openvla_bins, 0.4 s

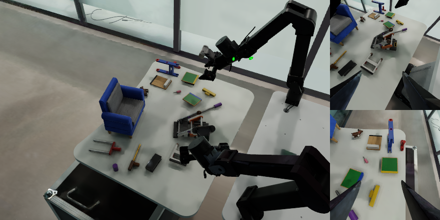R 183 -180 1399, -63 30 72, 38 -69 62, 93. L 130 142 1069, -7 -14 99, 99 -8 6, 93. Camera 1024, 0 -66 -75

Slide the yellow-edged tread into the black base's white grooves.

127 130 151 126 134 128 255 128 128 128 128 128 128 255
